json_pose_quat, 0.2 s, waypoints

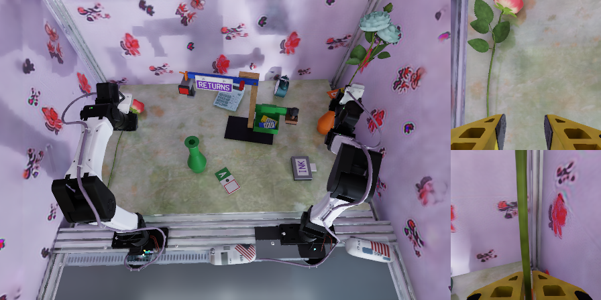R 465 -475 250, 95 -31 1, -31 -95 1, 4. L 373 345 214, 52 11 -85, -2 -99 -14, 30. Camera -188 -22 942, 51 1 -86, -2 -100 -2
{"right": {"position": [0.465, -0.475, 0.250], "rotation": [0.118, 0.695, -0.106, 0.701], "gripper": 0.004}, "left": {"position": [0.373, 0.345, 0.214], "rotation": [0.066, -0.960, 0.030, -0.270], "gripper": 0.030}}

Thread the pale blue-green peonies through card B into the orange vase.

{"right": {"rotation": [0.118, 0.695, -0.107, 0.701], "gripper": 0.000}, "left": {"position": [0.367, 0.374, 0.189], "rotation": [0.083, -0.980, 0.032, -0.179]}}
